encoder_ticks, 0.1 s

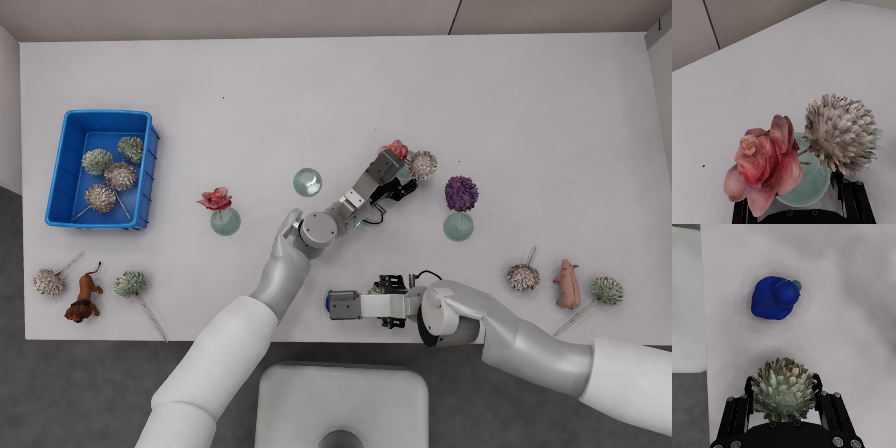R joints 76 46 -102 -114 34 50 29, 368 -101 55, 15 28 -95, 99 1 16, 50. L joints -53 -5 68 -22 -48 -4 -14, 634 -165 27, 62 -68 -38, -74 -67 0, 60. Camera 295 -15 895, 25 -1 -97, -4 -100 0
2917,2567,892,756,2434,2619,2373,50,1444,1995,2822,1798,1505,2006,1890,60

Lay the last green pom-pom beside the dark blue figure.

2919,2550,875,759,2419,2617,2378,18,1445,1996,2823,1799,1506,2007,1889,47
